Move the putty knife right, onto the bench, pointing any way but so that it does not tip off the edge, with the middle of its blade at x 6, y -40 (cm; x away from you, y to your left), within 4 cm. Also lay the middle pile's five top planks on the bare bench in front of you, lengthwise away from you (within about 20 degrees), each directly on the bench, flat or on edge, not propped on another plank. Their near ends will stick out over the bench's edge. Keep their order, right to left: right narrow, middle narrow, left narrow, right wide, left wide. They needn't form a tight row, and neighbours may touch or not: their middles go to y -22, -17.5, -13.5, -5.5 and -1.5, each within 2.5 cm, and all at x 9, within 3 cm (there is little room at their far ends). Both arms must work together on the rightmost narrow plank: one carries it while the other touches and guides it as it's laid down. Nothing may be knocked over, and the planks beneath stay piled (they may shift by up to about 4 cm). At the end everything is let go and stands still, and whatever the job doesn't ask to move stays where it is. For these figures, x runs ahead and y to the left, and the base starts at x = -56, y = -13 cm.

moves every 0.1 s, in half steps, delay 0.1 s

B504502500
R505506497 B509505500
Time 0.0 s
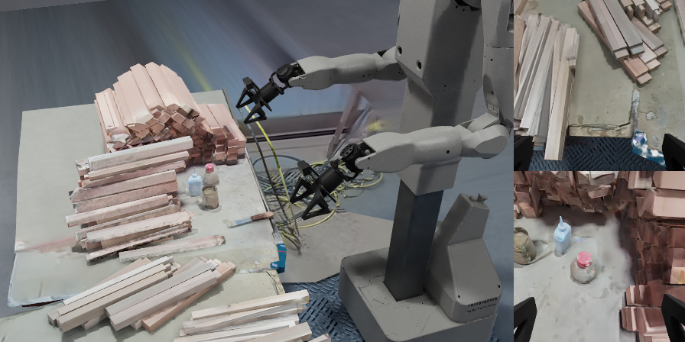C534 R488762724423561483469487594089e634733764 L531764590427561471471511595090e672733643 E500553

R506506496 B513507501
R504506495 B516509501
R504504495 B517510500
R503504497 B517510500
R503504497 B517510501
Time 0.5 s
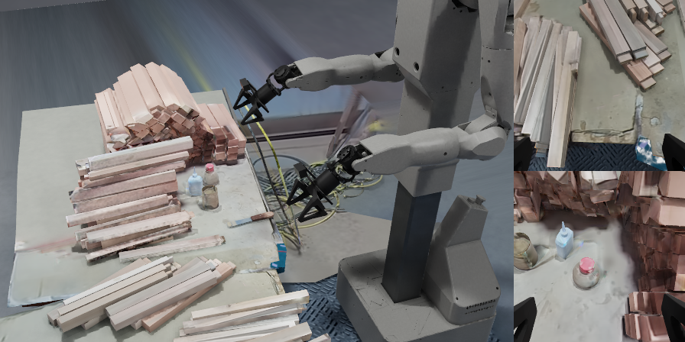C534 R485762722423561483469487594089e632733761 L528764587427561471471511595090e670733640 E500553

R501502496 B517510501
B517509500
B517509500
B517509501
B517510501
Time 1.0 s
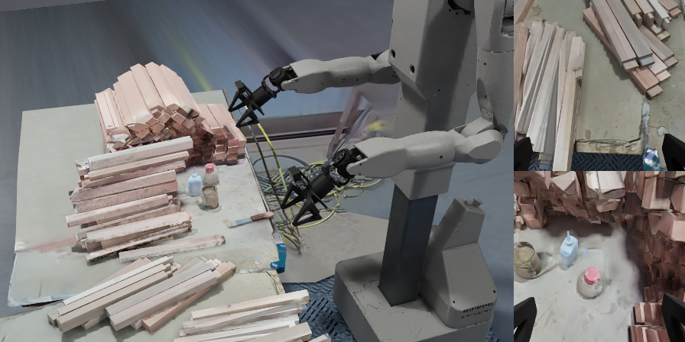C534 R481762717423561483469487594089e627733757 L524764582427561471471511595090e665733636 E500553

B518510500
B518510501
B518510501
B517510501
B517510501
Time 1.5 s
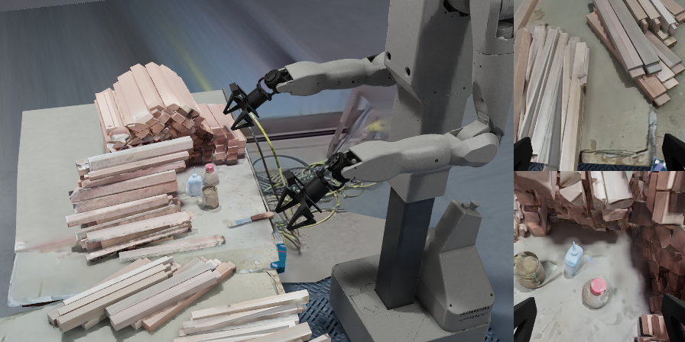C534 R477762713423561483469487594089e623733752 L519764578427561471471511595090e661733631 E500553

B517510501
B517510501
B517510501
B517510501
B517509500
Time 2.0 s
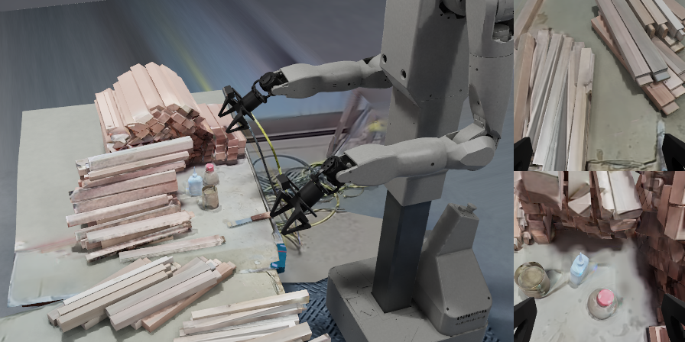C534 R473762708423561483468487594089e619733748 L516764573427561470471511595090e657733627 E500553

B517509501
B518509501
B518510501
B518510501
B517510501
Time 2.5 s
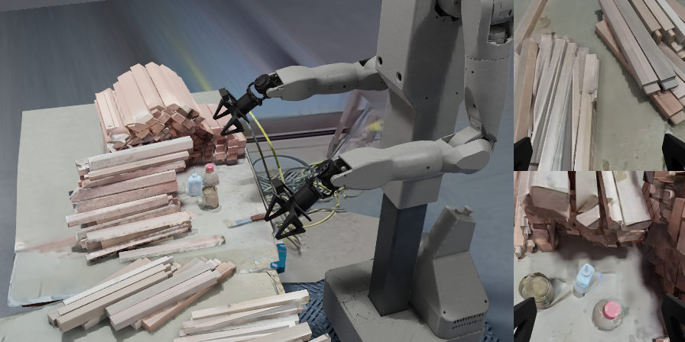C534 R468762703423561482468487594089e614733743 L511764568427561470471511595090e653733622 E500553

B517510501
B517510501
B517510500
B517510500
B517510501
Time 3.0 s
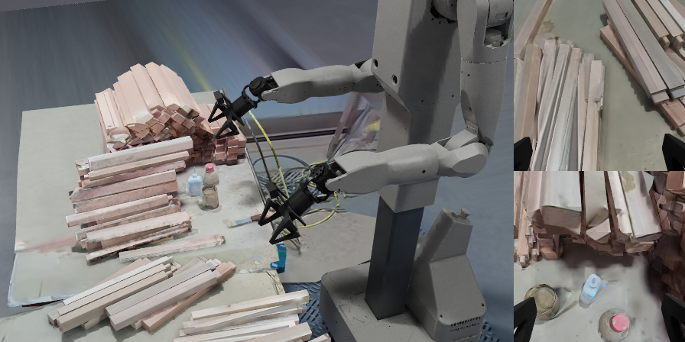C534 R464762698423561482468487594089e610733739 L508764563427561470471511595090e649733618 E500553

B517510501
B517509501
B518509501
B518509501
B518510501
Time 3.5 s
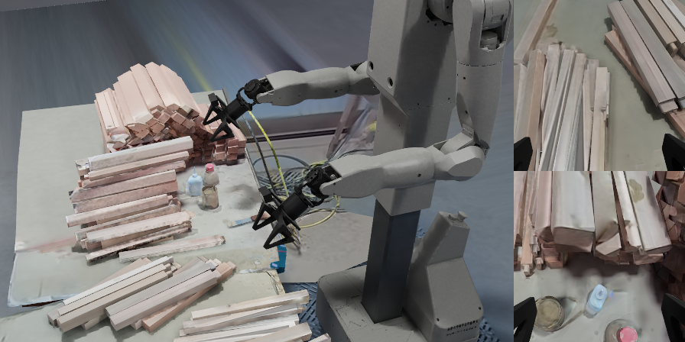C534 R460762694423561482468487594089e606733734 L504764559427561470471511595090e645733614 E500553

B517510501
B517510501
B517510500
B517510501
B517510501
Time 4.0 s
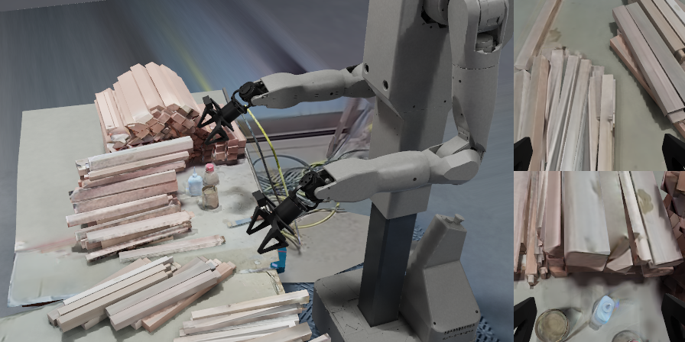C534 R456762689423561482468487594089e602733730 L500764554427561470470511595090e641733609 E500553

B517510501
B517510501
B518510501
B518510501
B518510501
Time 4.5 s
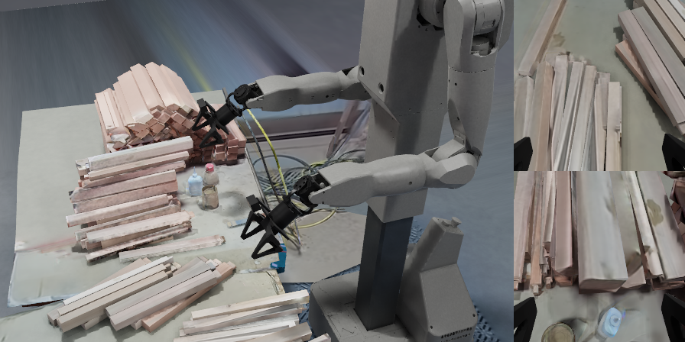C534 R452762684423561482468487594089e597733725 L496764549427561470470511595090e637733605 E500553

B517509501
B517509500
B517509501
B517510501
B517510501
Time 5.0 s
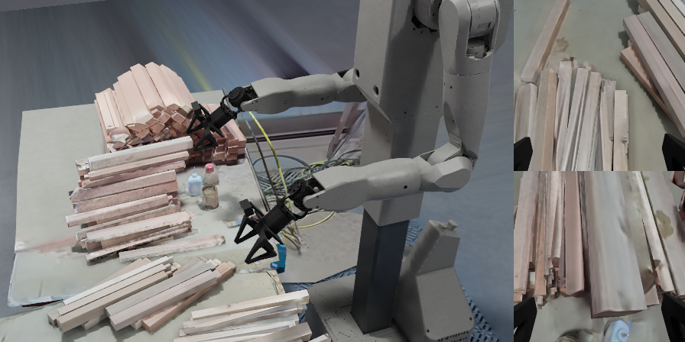C534 R447762679423561482467487594089e593733721 L492764545427561470470511595090e633733600 E500553

B517510501
B517510500
B518510501
B518510501
B518510501
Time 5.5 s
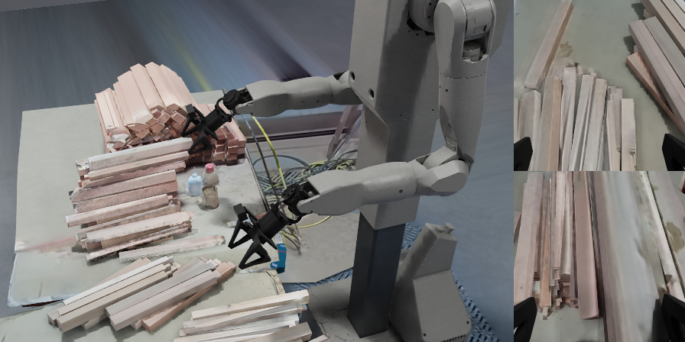C534 R443762674423561482467487594089e589733716 L488764540427561470470511595090e629733596 E500553

B517510501
B517510501
B517509500
B517509500
B517509501
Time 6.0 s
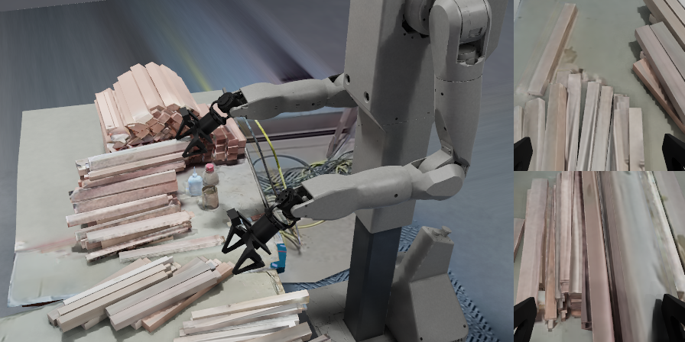C534 R439762670423561482467487594089e585733712 L484764535427561469470511595090e625733591 E500553

B517510501
B517510501
B517510501
B518510501
B518510501
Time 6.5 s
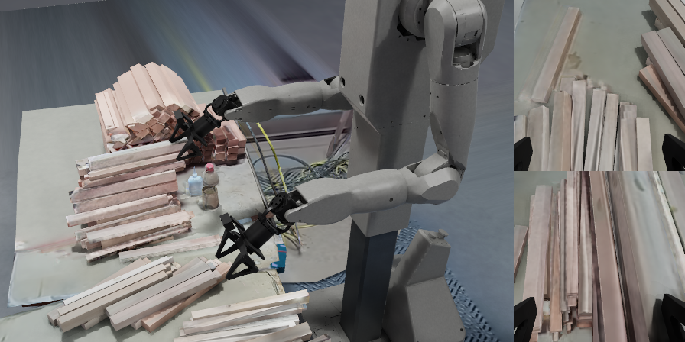C534 R435761665423561481467487593089e580733707 L480764531427561469470511595090e621733587 E500553

B518510501
B517510500
B517510500
B517510501
B517509501
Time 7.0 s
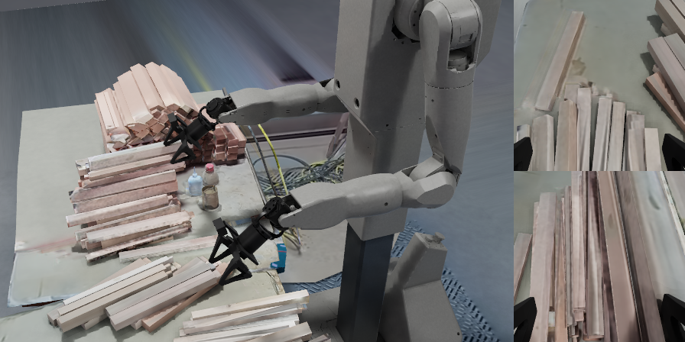C534 R431761660423561481467487593089e576733702 L476764526427561469469511595090e617733582 E500553

B517509501
B517509501
B517510501
B518510501
B518510501
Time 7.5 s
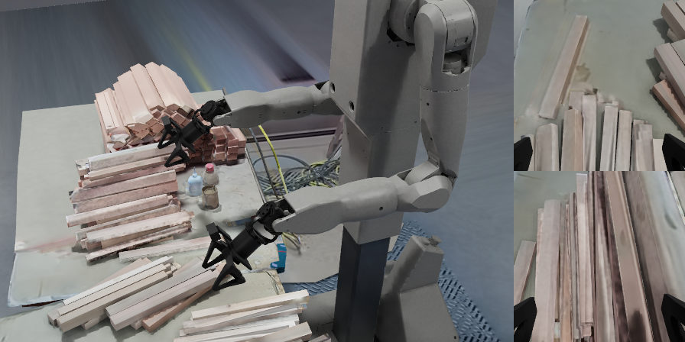C534 R427761655423561481467487593089e572733698 L472764521427561469469511594090e613733578 E500553

B518510501
B513507500
B508505500
B504503500
hold
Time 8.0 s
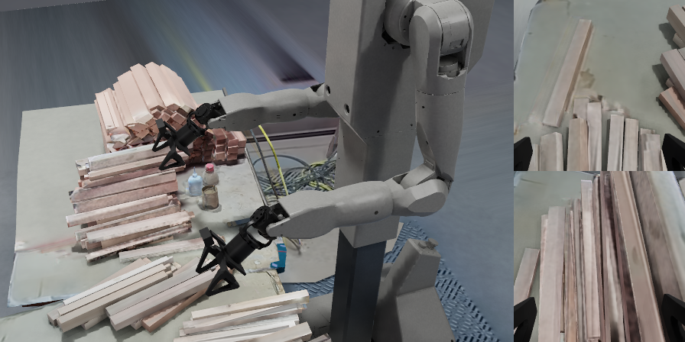C534 R423761651423561481466487593089e569733694 L469764517427561469469511594090e609733574 E500553

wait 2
R529512502501500492500
R558522503503500484500
R575526505505500480500
R580532502503502478500
R578528502503502480500
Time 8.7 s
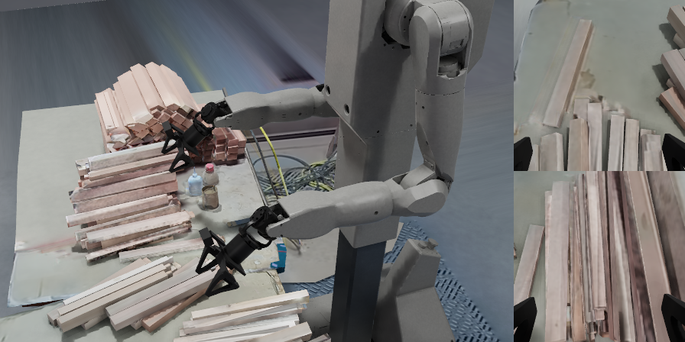C534 R433765652430569483465488593089e574733695 L469764517427561469469511594090e609733574 E500553

R556518498500500487500
R557520501501500485500
R564522505504502482500
R575524503503502480500
R561522502504500482500e447466678
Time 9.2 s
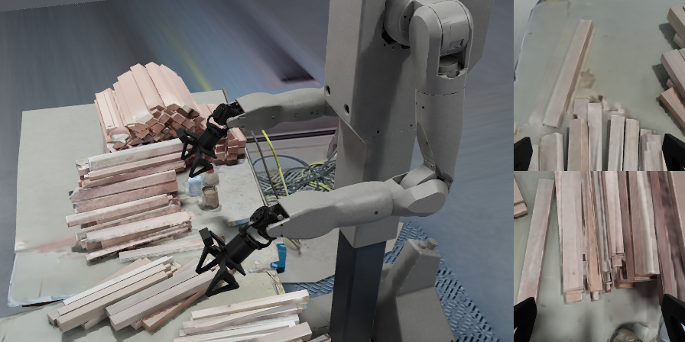C534 R448771651440578484465492594089e581732698 L469764517427561469469511594090e609733574 E500553

R562524524509500480500e429458693
R575526534513500475500e433452682
R600534524510500470500e446450663
R597536521510498472500e459454630
R600538524510498472500e473458607
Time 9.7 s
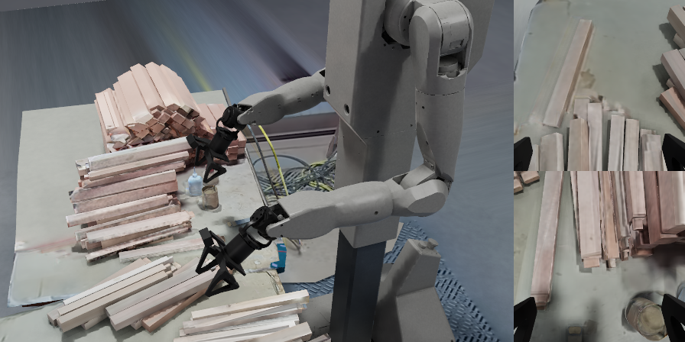C534 R459775650450585485465496594089e576728720 L469764517427561469469511594090e609733574 E500553

R595534526511500474500e484464583
R586530521508500477500
R553518512505500485500
R554522504503500484500e500488523
R560528504504500482500e497486527
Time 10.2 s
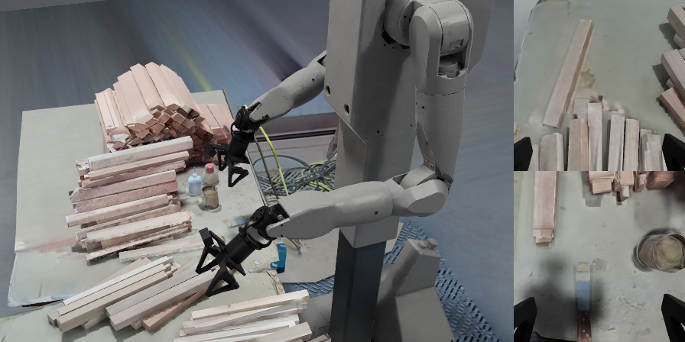C534 R479782654467594490465497593089e574722734 L469764517427561469469511594090e609733574 E500553

R561530515506500483500
R540522512504502489500
R542530508502500488500e490486524
R540536507504500489500e477484530
R531534515505500491500
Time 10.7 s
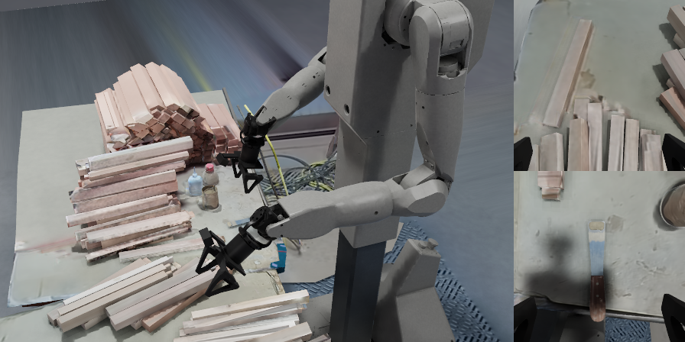C534 R493790654481598491464501593089e574720738 L469764517427561469469511594090e609733574 E500553

R505522521506502496500
R510516508e467486522
R511516504501500496500e454480529
R502512511503500497500
R485508518
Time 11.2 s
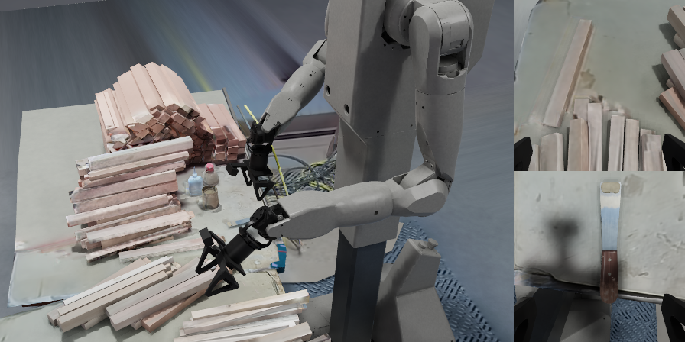C534 R500796655488599493464502593089e569717743 L469764517427561469469511594090e609733574 E500553

R498510506503500499500e460486518
R508512501e452482522
R497508509503500499500
R475502517505502504500
R492502504e474490508
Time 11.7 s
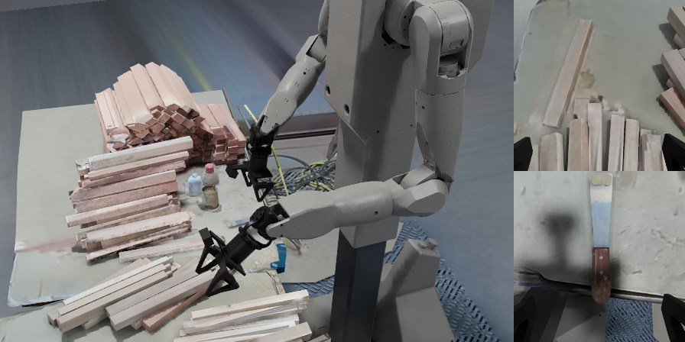C534 R500799657489599495464500593089e562714746 L469764517427561469469511594090e609733574 E500553

Re478490509
R493496502
R485494507
R491496501
hold
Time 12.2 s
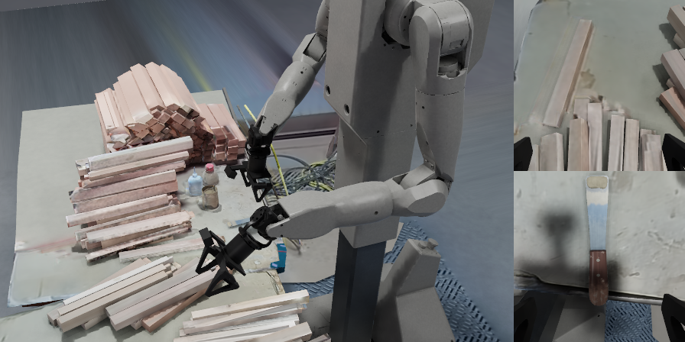C534 R500799657489599496465500594089e560713747 L469764517427561469469511594090e609733574 E500553

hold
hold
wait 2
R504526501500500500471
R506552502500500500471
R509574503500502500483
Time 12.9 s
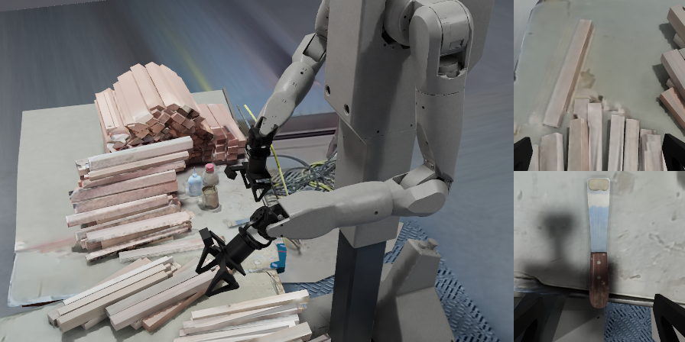C534 R499802657489599496464500593068e559713747 L469764517427561469469511594090e609733574 E500553

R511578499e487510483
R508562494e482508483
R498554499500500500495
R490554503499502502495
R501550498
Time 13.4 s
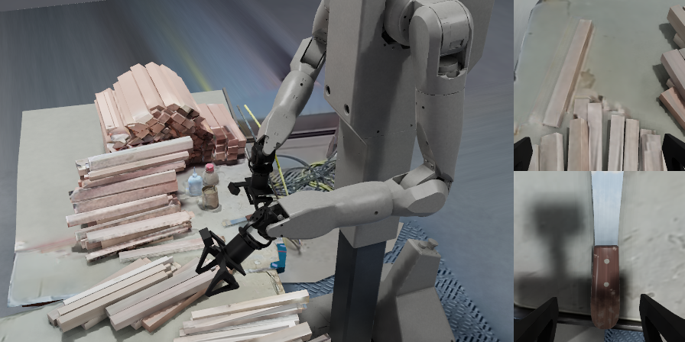C534 R501818658488599496465500594056e558715744 L469764517427561469469511594090e609733574 E500553

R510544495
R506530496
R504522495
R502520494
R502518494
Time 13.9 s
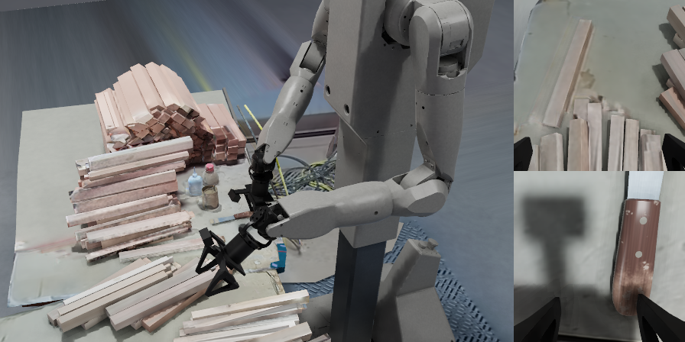C534 R502824659488599497464498593054e557717741 L469764517427561469469511594090e609733574 E500553

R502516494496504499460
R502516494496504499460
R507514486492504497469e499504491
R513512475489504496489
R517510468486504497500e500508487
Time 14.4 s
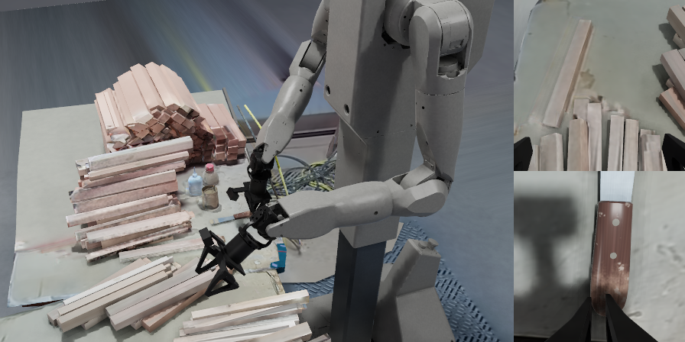C534 R500824662487599502463493593010e557716741 L469764517427561469469511594090e609733574 E500553

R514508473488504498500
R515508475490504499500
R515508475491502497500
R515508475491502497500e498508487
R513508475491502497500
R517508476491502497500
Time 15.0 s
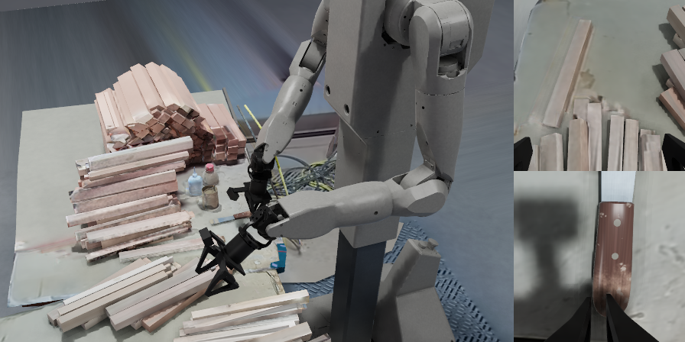C534 R500824662486599501464494593011e557716742 L469764517427561469469511594090e609733574 E500553

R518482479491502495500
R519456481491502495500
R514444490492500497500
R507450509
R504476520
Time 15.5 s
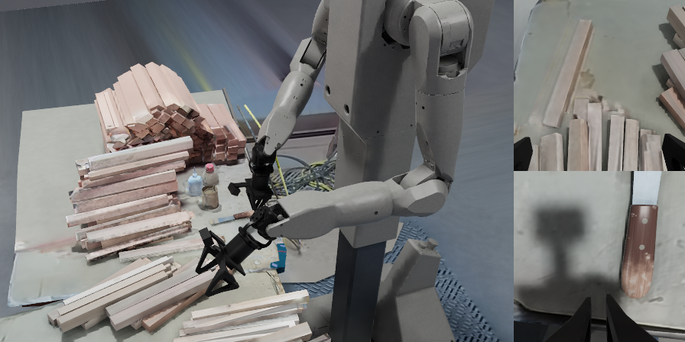C534 R501815657487599494465501594011e557715744 L469764517427561469469511594090e609733574 E500553

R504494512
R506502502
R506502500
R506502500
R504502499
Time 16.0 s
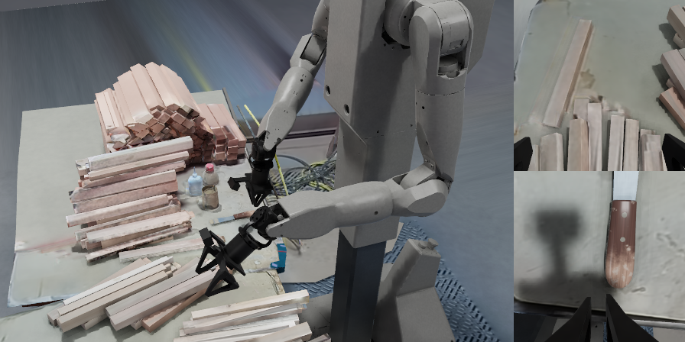C534 R501813660487599496465499594011e557713747 L469764517427561469469511594090e609733574 E500553

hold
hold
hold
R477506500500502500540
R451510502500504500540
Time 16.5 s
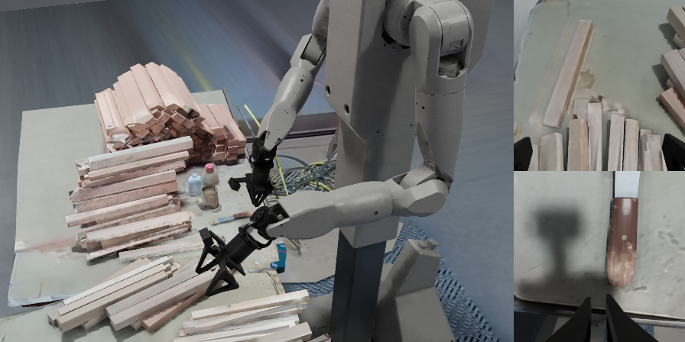C534 R502814660488599496465500594017e557713746 L469764517427561469469511594090e609733574 E500553

R431516504502506501533
R415514500501506503513
R438524496
R468532495e470504481
R489536496e477504486
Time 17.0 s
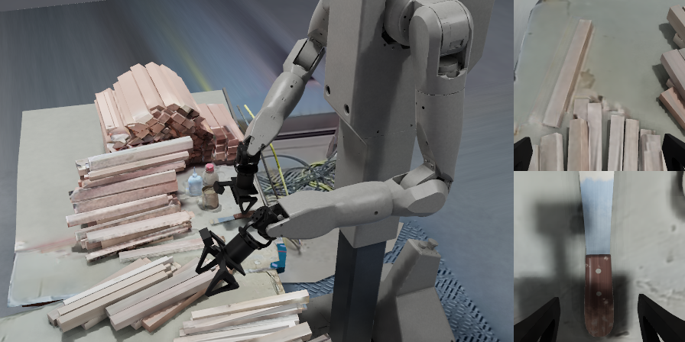C534 R489819661488599497469499595055e552716741 L469764517427561469469511594090e609733574 E500553

R494536500
R491526501
R494520498
R494508494
R492500493
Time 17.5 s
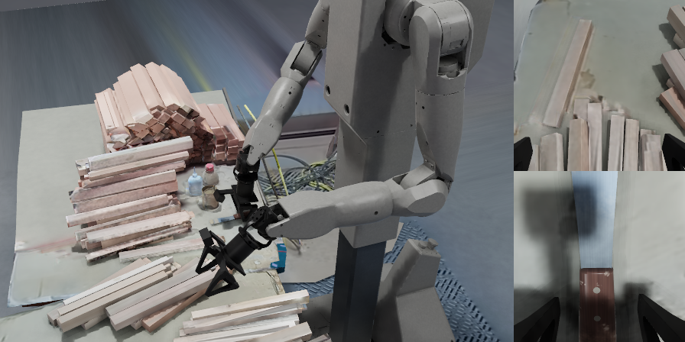C534 R490827661490599497469499595055e550717738 L469764517427561469469511594090e609733574 E500553

R494500498499502502460
R494500498499502502460
R498500499500500500468
R498500499500500500486e492496504
R498498499500500500486
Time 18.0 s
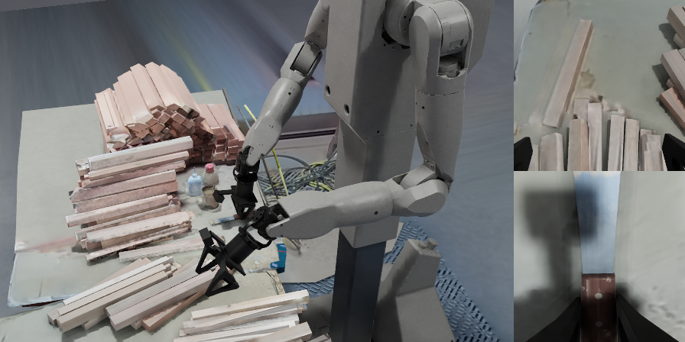C534 R489827660489599497469499595025e550717738 L469764517427561469469511594090e609733574 E500553

R496498501500500500486
hold
hold
R501474504
R504448508
R501438509
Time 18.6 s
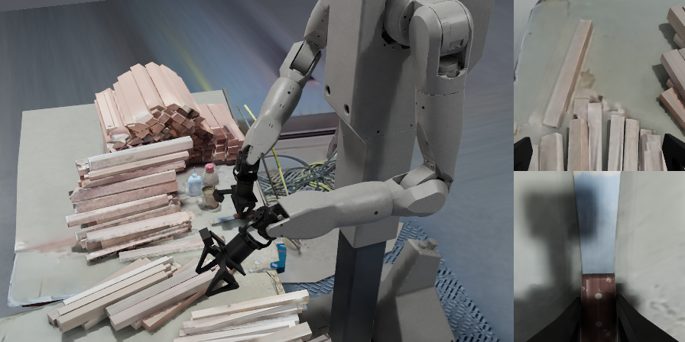C534 R489824660489599497469500595025e549716738 L469764517427561469469511594090e609733574 E500553

R504448514
R509476510
R512496508
R507504505
R506502502
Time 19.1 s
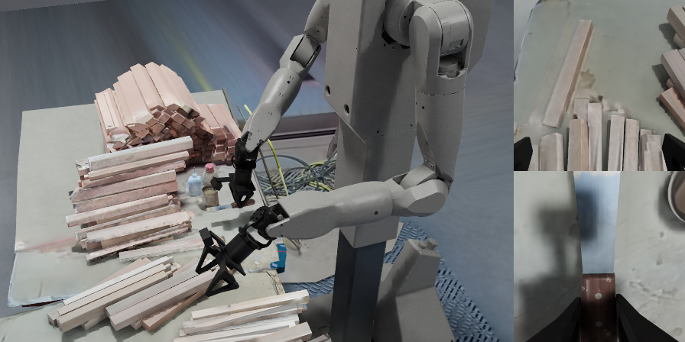C534 R487814661487599497469499595025e549713744 L469764517427561469469511594090e609733574 E500553

R506502500
R506502502
R504502501
R504502501
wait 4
R507500523500486500490
R515498548500474500490
R516498577502464501490
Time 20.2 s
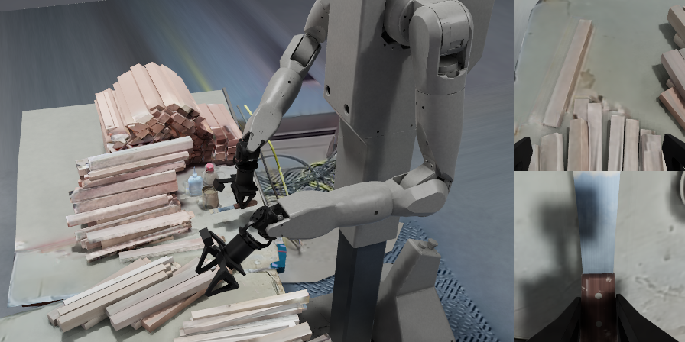C534 R491815661489599494463501593025e548711746 L469764517427561469469511594090e609733574 E500553

R504494592503464503490
R497494563503478503490e467446548
R498492554501478503490e464446543
R493488551497468503490
R491488539499478504490
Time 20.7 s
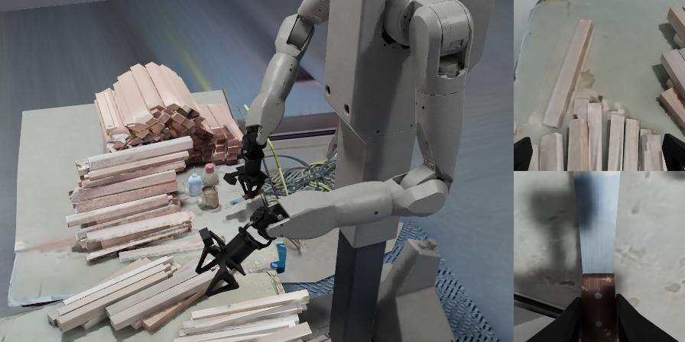C534 R497816677492599492440502580025e543699758 L469764517427561469469511594090e609733574 E500553

R489492564503480503490
R496494566501470504490
R503496546499476502490
R489494562503480503490
R486494565499474502490
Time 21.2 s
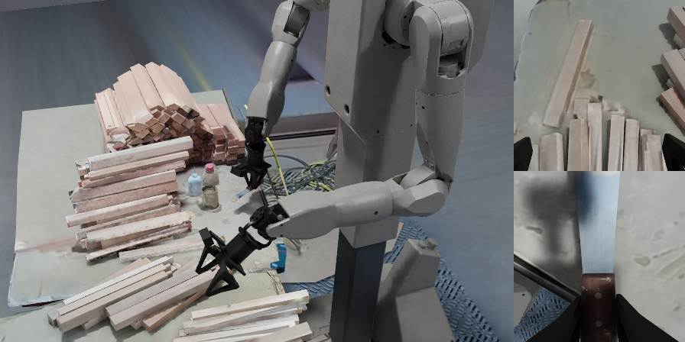C534 R499816690493599491424500565025e539688766 L469764517427561469469511594090e609733574 E500553

R489494557499476502490
R481496572503478503490
R477500572501476503490
R478500571499478502490
R471500577501480503490
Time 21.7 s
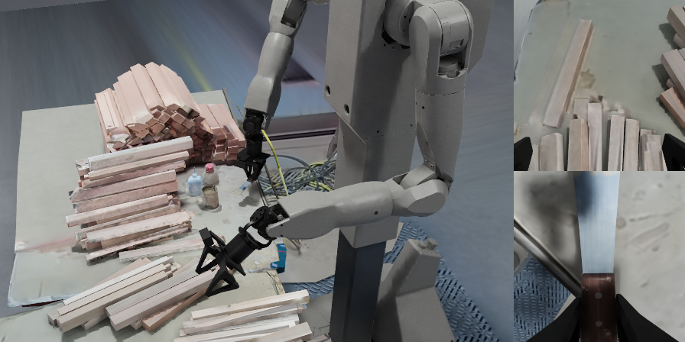C534 R498816704496599489411501547025e537680771 L469764517427561469469511594090e609733574 E500553

R471498577501478503490
R471500572501480503490
R472508569499482502490
R474518563499484502490
R481532542501490503490
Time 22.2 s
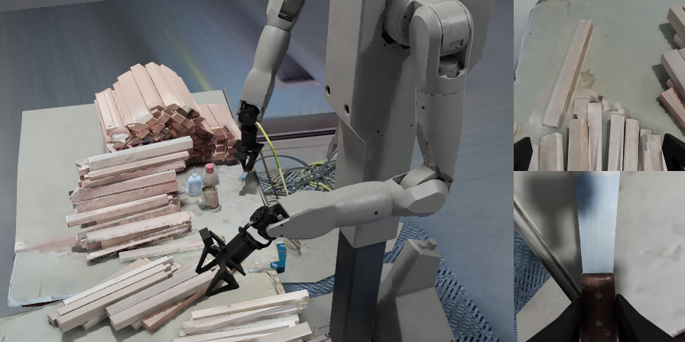C534 R494818722497599488405501530025e536674774 L469764517427561469469511594090e609733574 E500553

R486542521
R494536498
R500528481
R498512487
R495504496
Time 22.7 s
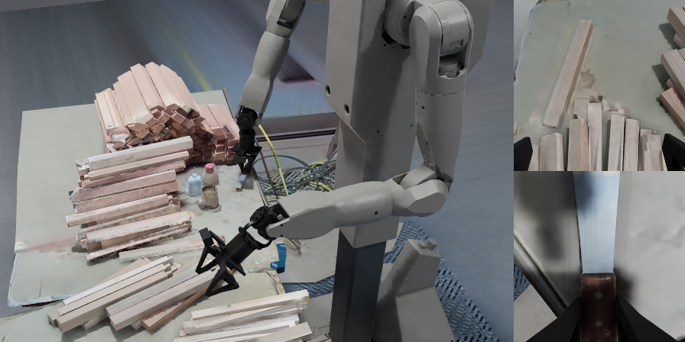C534 R492825726496599489404500528025e535678771 L469764517427561469469511594090e609733574 E500553

R494498498498500499521
R494498498498500499521
R494498500500500500517
R494498500
R496498499
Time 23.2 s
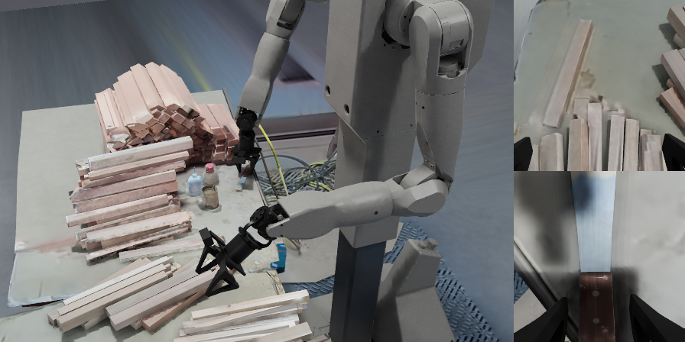C534 R492826726497599488404500528044e535678771 L469764517427561469469511594090e609733574 E500553

hold
hold
R498474499
R497448497
R493420495
R487406495
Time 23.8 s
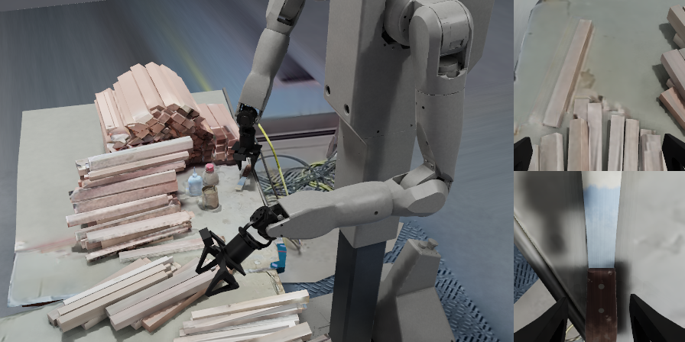C534 R493820724497599488404501527044e535674773 L469764517427561469469511594090e609733574 E500553

R484398484
R485396476
R487418476
R489442483
R495474496
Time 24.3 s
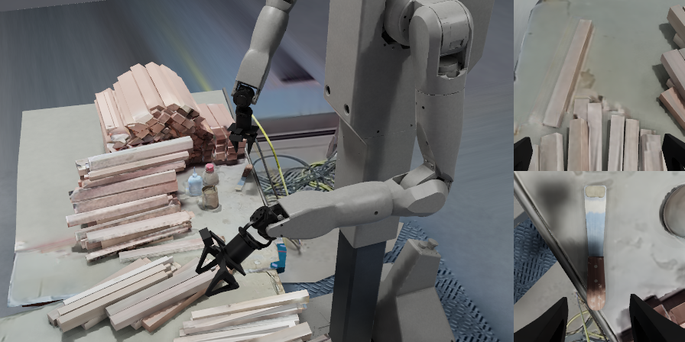C534 R489798720497599488404500527044e534660779 L469764517427561469469511594090e609733574 E500553

R500492500
R503500497
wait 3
R497490473495508502500
R491480446490516505500
R487476428487518506494
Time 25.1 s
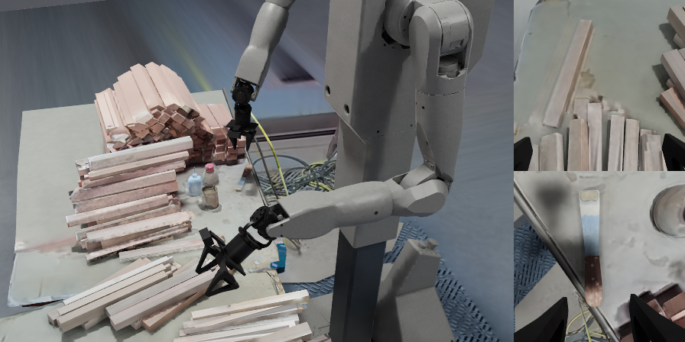C534 R488794717494599487405499531044e534658780 L469764517427561469469511594090e609733574 E500553

R486478425488516504494
R489484427489516502500
R493490447490510503500
R491492446492510504500
R487494440492512504500
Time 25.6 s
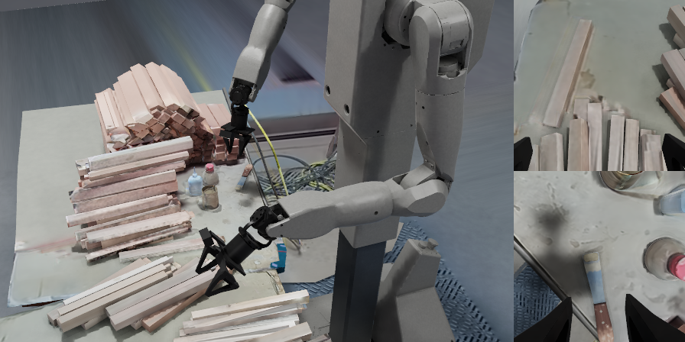C534 R483789701488597479410498544038e533662778 L469764517427561469469511594090e609733574 E500553

R479492425492514506500
R487494439492508504500
R489500439492506504500
R482502437492508504500
R474500429494510506500
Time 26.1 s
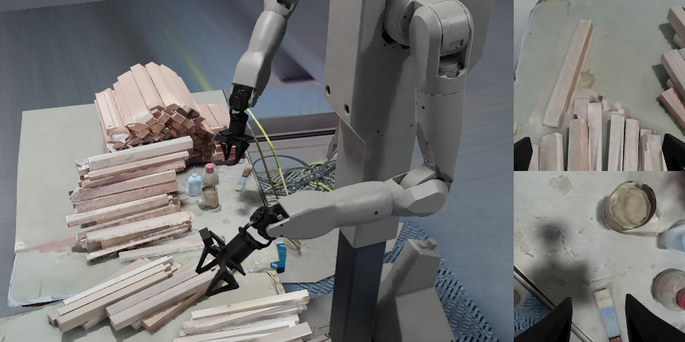C534 R480788687482595475414498552038e532669775 L469764517427561469469511594090e609733574 E500553

R485500440494508504500
R485500440492508504500
R480500436492508504500
R470498426494510506500
R480500440494506504500
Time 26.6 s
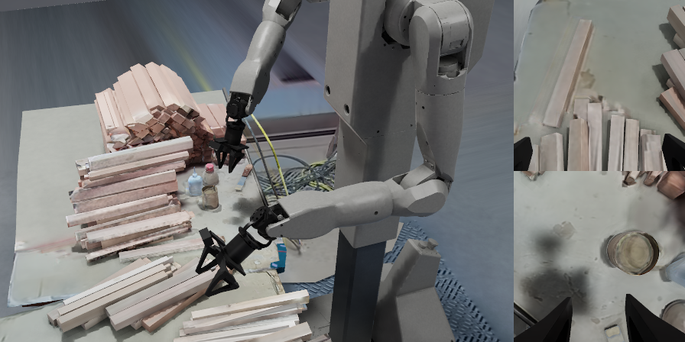C534 R475788674476593472419497559038e531678769 L469764517427561469469511594090e609733574 E500553

R483500439492506504500
R479500438494508504500
R469500430494512506500
R482498437492506504500
R484500435492506504500
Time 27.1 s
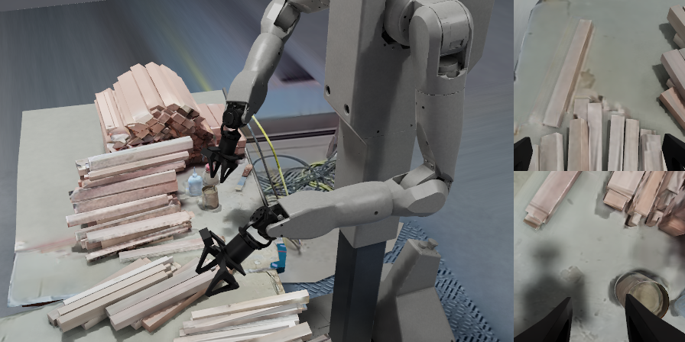C534 R469788659470591470424496565038e530688761 L469764517427561469469511594090e609733574 E500553

R477500437494510506500
R469500430494512506500
R484498437492506504500
R484498437492506504500
R475498436494510506500
